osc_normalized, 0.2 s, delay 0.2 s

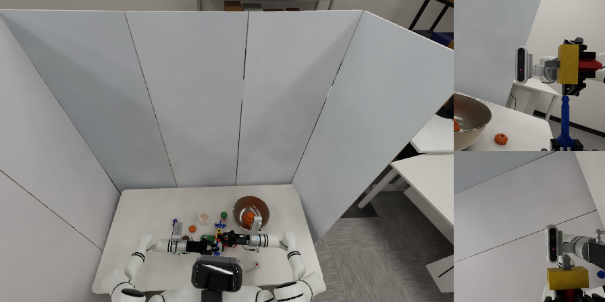R 275 -30 295, 4 99 13, -30 13 -95, 17. L 267 -3 195, -5 -99 -13, -95 1 31, 21. Camera -84 -34 1295, 66 -4 -75, -4 -100 1

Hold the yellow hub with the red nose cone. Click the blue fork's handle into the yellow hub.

[0.000, 0.000, 0.000, 0.000, 0.000, 0.000, 1.00, -0.001, -0.005, 0.005, 0.003, 0.000, 0.000, 0.80]
